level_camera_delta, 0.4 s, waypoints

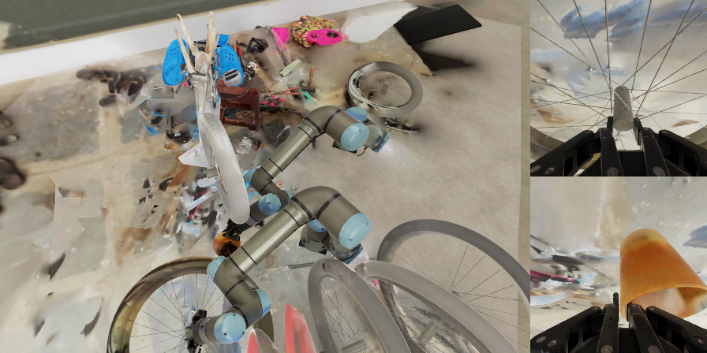R -169 1415 569, -63 77 -10, 9 -5 -99, 11. L -254 1279 154, -54 84 4, -7 0 -100, 33. Camera 1590, 0 86 52, 100 0 0

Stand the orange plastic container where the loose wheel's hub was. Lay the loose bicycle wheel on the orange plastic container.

R466539425500510501489 L500500500500500500467
